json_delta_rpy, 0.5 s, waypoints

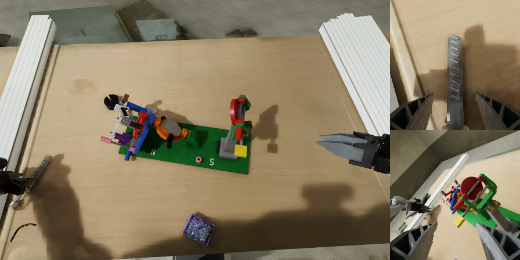R 278 -246 341, 47 81 -35, 53 -58 -62, 42. L 329 529 33, 41 -15 -90, -36 -93 -1, 45. Camera 101 15 757, 46 -2 -89, -5 -100 0

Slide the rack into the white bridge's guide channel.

{"right": {"position": {"x": -0.1, "y": 0.3, "z": 0.2}, "grip": 0.50}, "left": {"position": {"x": 8.1, "y": -3.0, "z": -20.0}, "rotation": {"roll": 0.0, "pitch": 0.1, "yaw": -0.2}, "grip": 0.49}}
